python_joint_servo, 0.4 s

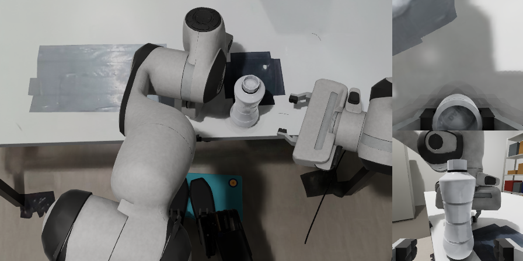R joints -33 27 22 -122 84 113 -100, 587 -200 91, 35 91 -22, 93 -36 -1, 75. L joints -29 51 12 -74 -15 122 -34, 689 -24 16, -4 -4 -100, 91 -42 -2, 39. Camera 139 7 1127, 37 0 -93, -1 -100 0
right.servo_j([-0.580, 0.467, 0.389, -2.132, 1.463, 1.971, -1.746])
right.gripper.move(0.075)
left.servo_j([-0.511, 0.882, 0.209, -1.298, -0.254, 2.133, -0.596])
left.gripper.move(0.039)

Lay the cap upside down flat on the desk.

right.servo_j([-0.579, 0.472, 0.395, -2.128, 1.484, 1.972, -1.759])
right.gripper.move(0.078)
left.servo_j([-0.536, 0.890, 0.235, -1.284, -0.217, 2.150, -0.616])
left.gripper.move(0.060)
